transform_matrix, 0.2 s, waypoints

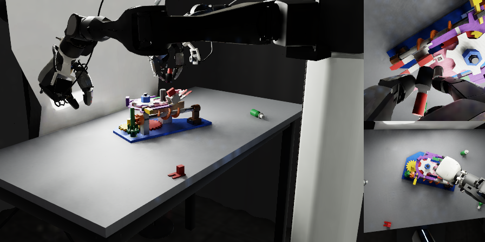R 474 -1 185, -10 -11 -99, 68 72 -14, 21, tips -13 -95 79, -12 -48 84, -23 -74 14, -41 -74 7, -58 -73 -5. L 448 381 170, -14 -51 -85, 87 35 -35, 22, tips 12 -96 78, 13 -48 77, 18 -72 14, 35 -73 4, 53 -71 -3. Camera -527 1046 492, 64 -71 -31, -74 -67 0
right matrix: -0.731 0.675 -0.096 0.474 0.682 0.724 -0.107 -0.001 -0.003 -0.144 -0.990 0.185; gripper: 0.021; thumb: -0.013 -0.095 0.079; index: -0.012 -0.048 0.084; middle: -0.023 -0.074 0.014; ring: -0.041 -0.074 0.007; little: -0.058 -0.073 -0.005
left matrix: -0.473 0.870 -0.141 0.448 0.788 0.345 -0.511 0.381 -0.395 -0.353 -0.848 0.170; gripper: 0.022; thumb: 0.012 -0.096 0.078; index: 0.013 -0.048 0.077; middle: 0.018 -0.072 0.014; ring: 0.035 -0.073 0.004; little: 0.053 -0.071 -0.003

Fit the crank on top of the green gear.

right matrix: -0.759 0.649 -0.047 0.468 0.644 0.740 -0.193 0.042 -0.091 -0.177 -0.980 0.187; gripper: 0.000
left matrix: -0.473 0.869 -0.141 0.448 0.787 0.346 -0.510 0.381 -0.395 -0.353 -0.848 0.170; gripper: 0.028; thumb: 0.012 -0.095 0.078
